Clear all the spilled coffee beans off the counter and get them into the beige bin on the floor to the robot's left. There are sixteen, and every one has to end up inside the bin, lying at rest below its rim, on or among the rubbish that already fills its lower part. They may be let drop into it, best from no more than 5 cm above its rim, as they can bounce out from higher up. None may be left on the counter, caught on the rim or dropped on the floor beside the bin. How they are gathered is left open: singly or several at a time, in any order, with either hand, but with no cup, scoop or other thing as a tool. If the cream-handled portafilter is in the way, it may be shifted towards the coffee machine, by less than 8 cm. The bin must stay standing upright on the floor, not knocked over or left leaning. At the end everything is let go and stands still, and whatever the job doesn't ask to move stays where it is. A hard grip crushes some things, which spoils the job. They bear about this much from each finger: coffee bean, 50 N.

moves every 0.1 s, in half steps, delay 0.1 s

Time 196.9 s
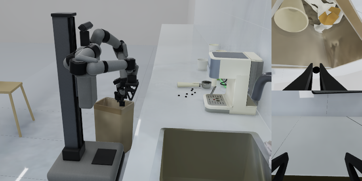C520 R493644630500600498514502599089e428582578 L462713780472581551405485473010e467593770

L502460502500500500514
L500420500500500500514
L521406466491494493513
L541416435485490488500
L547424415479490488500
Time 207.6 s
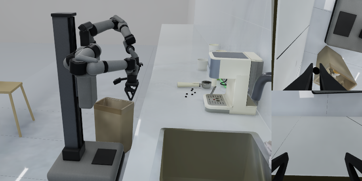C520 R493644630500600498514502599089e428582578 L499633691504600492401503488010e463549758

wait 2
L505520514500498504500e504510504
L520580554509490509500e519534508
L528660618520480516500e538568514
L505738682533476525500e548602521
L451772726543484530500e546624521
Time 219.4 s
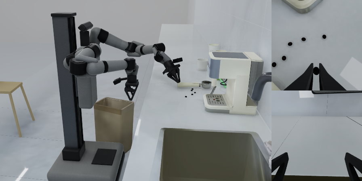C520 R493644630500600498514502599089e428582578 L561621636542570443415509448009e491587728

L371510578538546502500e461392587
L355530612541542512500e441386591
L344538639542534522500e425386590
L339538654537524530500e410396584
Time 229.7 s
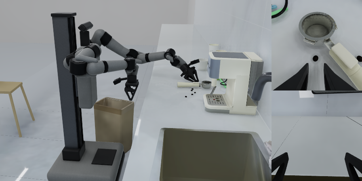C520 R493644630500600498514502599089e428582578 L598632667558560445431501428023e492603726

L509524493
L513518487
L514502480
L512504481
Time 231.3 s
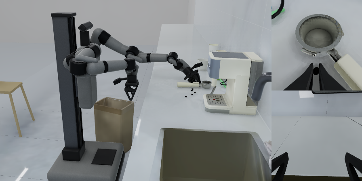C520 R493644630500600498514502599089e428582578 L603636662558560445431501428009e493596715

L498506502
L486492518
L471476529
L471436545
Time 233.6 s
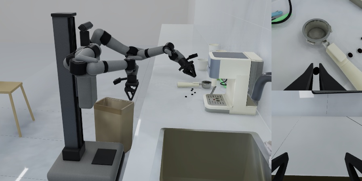C520 R493644630500600498514502599089e428582578 L594622669556563447429504430009e492597733

L422446526539528492500e483428572
L398472547546528501500e472416581
L375504577553524510500e459408587
L354528608558520520500e443402590
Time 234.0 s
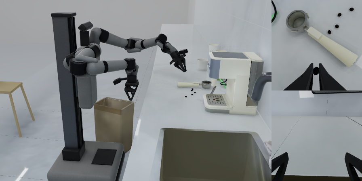C520 R493644630500600498514502599089e428582578 L575616674547577456416522450009e488584745

L335548636557514528500e427400588
L320554660552504537500e412404586
L311550669547496541500e401414577
L308540659539490542500e398426565
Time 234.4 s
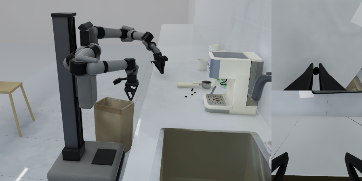C520 R493644630500600498514502599089e428582578 L539627699523596486407517467009e474567761

L315528634530486539500e401442553
L338516605522486536500e412456539
L375506571513488527500e430470527
L424500540506492515500e456482517
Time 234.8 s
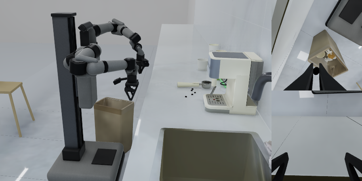C520 R493644630500600498514502599089e428582578 L504634723495600506408498461009e457556771

L472498517503496506500e481492506
L497498506
hold
hold
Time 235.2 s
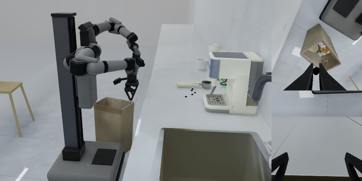C520 R493644630500600498514502599089e428582578 L497634726491599508409495459009e452555773

hold
L503520510500498502500e506506499
L508574533505496508500e522526502
L509648569513494513500e542556502
L483718608522496520500e557586502
L438754635529504525500e554608500
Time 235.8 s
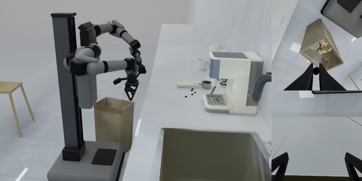C520 R493644630500600498514502599089e428582578 L498652737485598515411493456009e457561773

L391756652533514525500e544618499
L359730652531526525500e532620499
L349684636525532524500e518610496
L374630606518530518500e508588495
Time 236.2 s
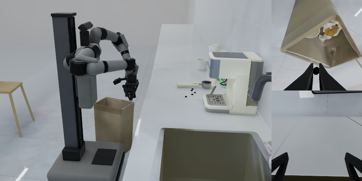C520 R493644630500600498514502599089e428582578 L476699768473588539408487464009e465582773

L422576560509522511500e502556496
L474532517500510504500e502524498
L508510497
L510504499
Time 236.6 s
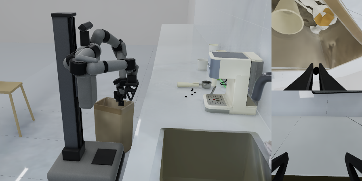C520 R493644630500600498514502599089e428582578 L460713779470583548406480474009e465593772

L508502501
L508502499
L508502499
L506502499
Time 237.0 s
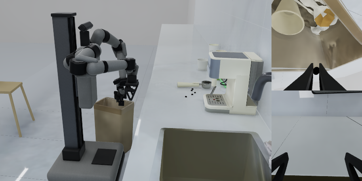C520 R493644630500600498514502599089e428582578 L460713779470583547405481474009e466593772

L504500500
hold
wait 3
L502460500500500500516
L500420500500500500516
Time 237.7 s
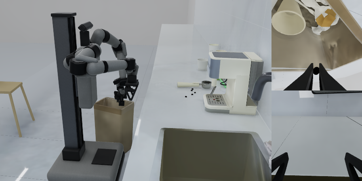C520 R493644630500600498514502599089e428582578 L462712779471583547405481475010e465591773

L515400527502494500512
L526404558504486500500
L537406568502482498500e440414520
L537408565500482498500e434424519
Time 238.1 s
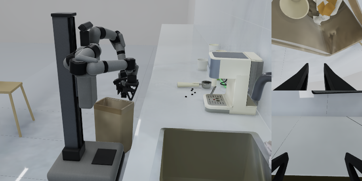C520 R493644630500600498514502599089e428582578 L466695785470583546406482470023e459575775

L527410562500482502500
L532408559500484500500
L533408563502482500500
L533406567502482498500e439464510
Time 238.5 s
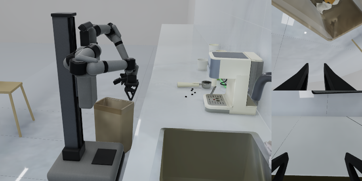C520 R493644630500600498514502599089e428582578 L473677795465584542410481461023e448562776

L533410563502482500500e443476512
L529412563500480500500
L527412564500480500500
L531410561500482500500
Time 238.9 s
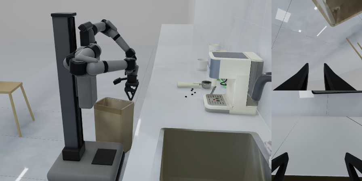C520 R493644630500600498514502599089e428582578 L480660808460583538415482450023e439556777

L535410561500484500500
L532412559500484500500
L532412557500484500500e504494498
L534412555500484500500
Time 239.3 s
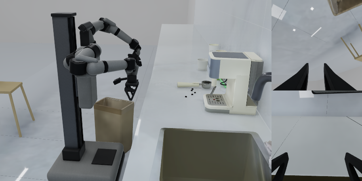C520 R493644630500600498514502599089e428582578 L487642820457584533421482441023e437553776

L516450535500488502500
L495490513500494504500
L491510495
L491508495
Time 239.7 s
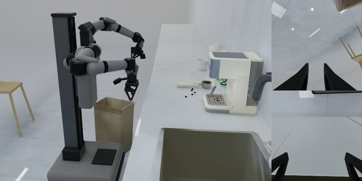C520 R493644630500600498514502599089e428582578 L492631827457585532424485437023e438553776

L492508497
L492508497
L494506497
L498504496
hold
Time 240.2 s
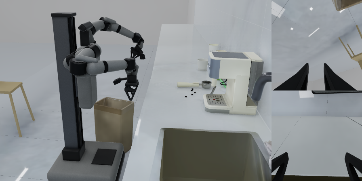C520 R493644630500600498514502599089e428581578 L491632827456584531424484436023e438553776

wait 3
R505484506504516500460
R509470509510532499460
R511460511512540499460
R511456511510538499469
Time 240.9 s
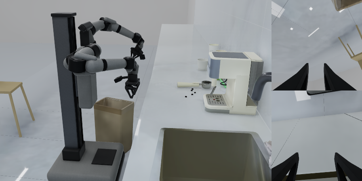C520 R495642631500600503528497596048e426578578 L491632826456584531424484437023e439553776

R511456511510538499486
R509458513512538499500
R509458511510538499500
R509460511510538501500
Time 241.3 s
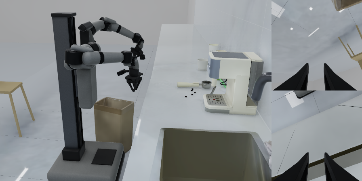C520 R498633633503599510553490584024e423569579 L491632826456584531424484437023e439553776

R509460513512540501500
R512460515512540499500
R505474510506522499500
R500490504502506500500
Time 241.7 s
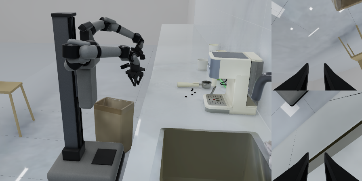C520 R500626635506598516573484567024e420563581 L491632826456584531424484437023e439553776

hold
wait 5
R509496505504502498500e502502500
R533486511515512492500e510512497
R574468516529526485500e521526494
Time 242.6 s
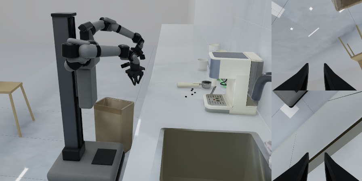C520 R500625637507598519574482564024e420563581 L491632826456584531424484437023e439553776

R614450516542540480500e535542490
R638442516554550478500e549554491
R660424511562556475500e560560496
R673418498566564477500e571564503
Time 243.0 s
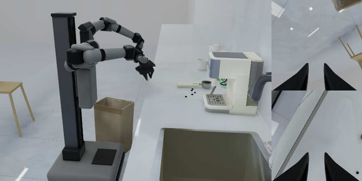C520 R523616639529586542585456530024e427571580 L491632826456584531424484437023e439553776

R675432482567570485500e582566512
R666454473566572493500e589566523
R656478470562572501500e594562534
R636508476556568512500e595554546
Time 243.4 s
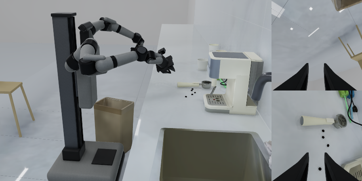C520 R557604633562560551578450464024e441583582 L491632826456584531424484437023e439553776

R614540490548562521500e594546556
R587560509539556528500e589538563
R559576528530548535500e582530568
R537580544520538538500e572522569
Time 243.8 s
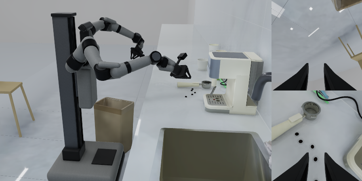C520 R578614628573557537557479421024e458592592 L491632826456584531424484437023e439553776

R518572552514526535500e561514564
R504558554507518529500e548508555
R498544542504512524500e535504545
R497526530502506516500e521502530
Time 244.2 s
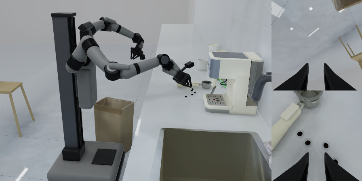C520 R581628636565570529544498410024e469595603 L491632826456584531424484437023e439553776

R499508514501504506500e509500513
hold
hold
hold
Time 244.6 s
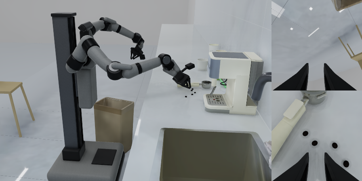C520 R580631639562573528542500409024e471595606 L491632826456584531424484437023e439553776

hold
R504502502
R506504503
R507504507
R509504507
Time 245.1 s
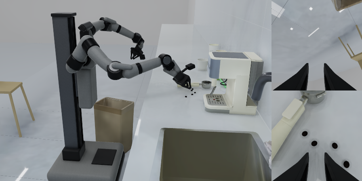C520 R581631639561574528541501409024e472595607 L491632826456584531424484437023e439553776

R511502507
R509502505
R509502507
R509504507
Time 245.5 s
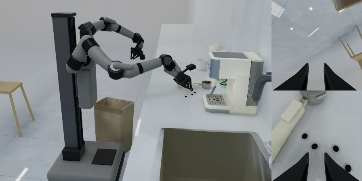C520 R582632640561574528541500409024e473595608 L491632826456584531424484437023e439553776

R509504507
R509504507
R509502505
R509502507
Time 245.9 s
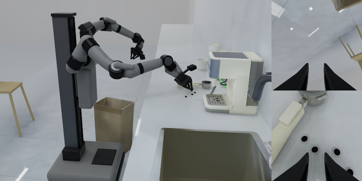C520 R583633640561574528541500409024e474595610 L491632826456584531424484437023e439553776

R509502509
R509502507
R509502507
R509502507
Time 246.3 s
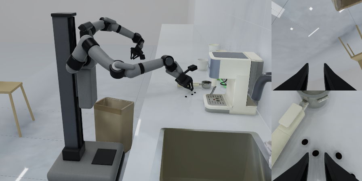C520 R585634641561574528541501409024e475595612 L491632826456584531424484437023e439553776

R509502507
R509502509
R509502505
R504504504
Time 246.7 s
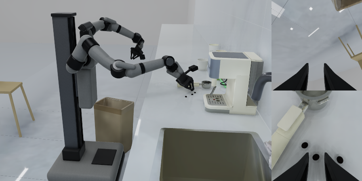C520 R586635642562574528541501409024e475595613 L491632826456584531424484437023e439553776

R502506502
R502508502
R502508502
R500510502
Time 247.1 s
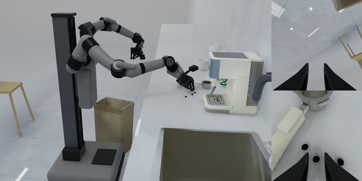C520 R587635643562573528541500409024e476595614 L491632826456584531424484437023e439553776

R500510500
R502510500
R500512500
R500512500
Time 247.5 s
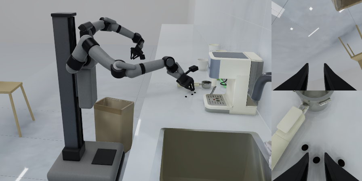C520 R587636643562573528541500409024e476595614 L491632826456584531424484437023e439553776

R500514500
R500512500
R500500500
hold
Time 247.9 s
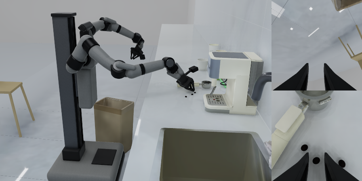C520 R587636643562573528541500409024e476596614 L491632826456584531424484437023e439553776

hold
hold
R500502500500500500483
R500502500500500500483
R500500500500500500491
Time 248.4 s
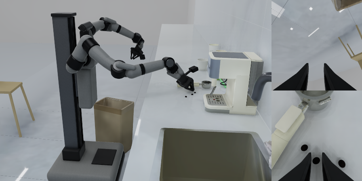C520 R587636643562573528541500409013e476596614 L491632826456584531424484437023e439553776

hold
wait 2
R495468507
R489436511
R463420534
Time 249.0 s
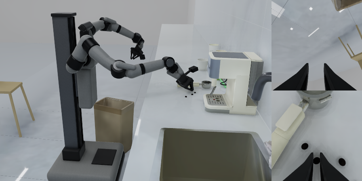C520 R586636644561574528541500409010e476595613 L491632826456584531424483437023e439553776

R447402550
R461444534
R486490505
R498518484
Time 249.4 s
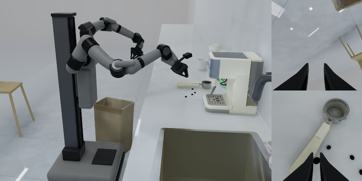C520 R579618653563572530543500410010e475594611 L491632826456584531424483437023e439553776

R499512488
R499506492
R499504492
R499504492
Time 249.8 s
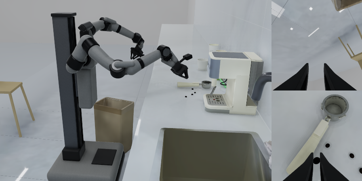C520 R579620652563572529542500409010e475594611 L491632826456584531424483437023e439553776

R500504496
hold
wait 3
R486506556504488504500e505504512
R438518694511454513500e521506544
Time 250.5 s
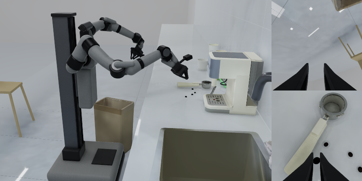C520 R579621651562573529542500409010e475595612 L491632826456584531424483437023e439553776

R350526854519412524500e537506587
R375506783516430516500e530504571
R315480789518420518500e529496585
R249486770511410525500e524488596
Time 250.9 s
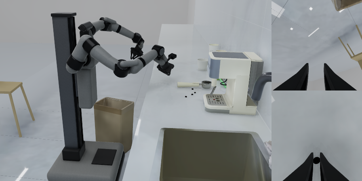C520 R555628702532576557576516437010e480597625 L491632826456584531424483437023e439553776

R285502712506428521500e518494579
R294478664508436515500e512494573
R370484582503460510500e505490546
R399500555499470510500e503494532
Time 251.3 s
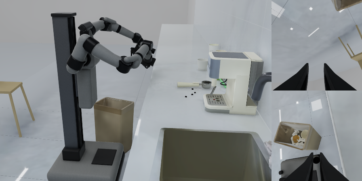C520 R516628739493576565593528477010e483595637 L491632826456584531424483437023e439553776

R461486526502488502500
R502486502
R498494500
R498494500
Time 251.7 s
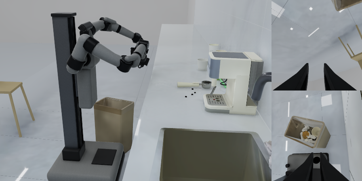C520 R506628744484576564594532486010e483595641 L491632826456584531424483437023e439553776

R500494500
R500496500
R498496500
hold
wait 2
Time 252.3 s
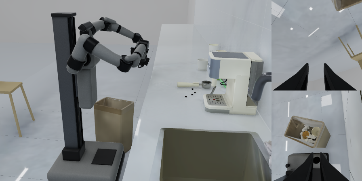C520 R506628744484576564594531486010e483596641 L491632826456584531424483437023e439553776

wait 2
R501516506500500502500e500508504
R502564520501504508500e497530514
R496628539501510512500e491562527
R473696553500514516500e480594542
R449728566497514514500e468610556
R415734575499510510500e455614569
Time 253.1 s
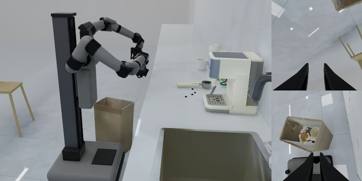C520 R504656751484575564590538479010e480607646 L491632826455584531424483437023e439553776

R382720583500504502500e441608575
R362690585504500496500e432594578
R362648587509496489500e430576578
R378602583512494485500e431558572
